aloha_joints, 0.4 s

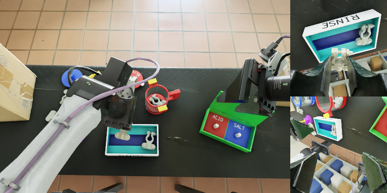R joints -16 89 87 -79 -41 -2, 278 -195 233, 30 59 -75, -8 -77 -64, 86. L joints -22 88 68 -60 8 -12, 239 98 117, 11 -20 -97, -20 -96 17, 29. Camera 102 30 702, 38 1 -93, 1 -100 0
[-0.384, 1.541, 1.192, -1.045, 0.143, -0.208, 0.33, -0.278, 1.546, 1.516, -1.379, -0.709, -0.033, 0.98]

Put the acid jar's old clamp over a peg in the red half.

[-0.309, 1.370, 1.290, -0.795, 0.598, -0.094, 0.00, -0.212, 1.677, 1.424, -1.211, -1.166, 0.387, 0.98]
